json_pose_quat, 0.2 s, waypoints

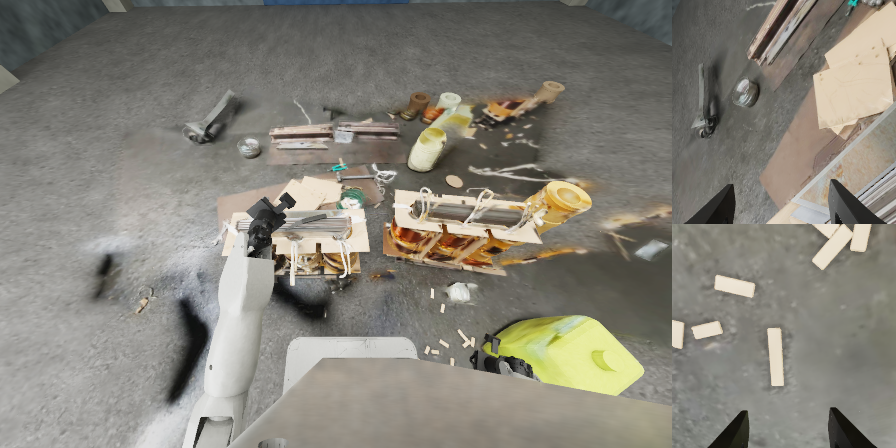R 101 -511 166, 7 -1 -100, -35 -94 -2, 40. L 570 277 599, 89 6 -46, -34 -60 -72, 47. Base. Camera 161 59 1157, 51 0 -86, 0 -100 0
{"right": {"position": [0.101, -0.511, 0.166], "rotation": [0.003, -0.983, 0.180, -0.037], "gripper": 0.040}, "left": {"position": [0.570, 0.277, 0.599], "rotation": [0.253, -0.771, 0.367, -0.454], "gripper": 0.047}, "base": [0.000, 0.000, 0.000]}

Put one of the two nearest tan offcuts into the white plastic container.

{"left": {"rotation": [0.253, -0.772, 0.367, -0.454], "gripper": 0.048}, "base": [0.009, -0.003, 0.005]}
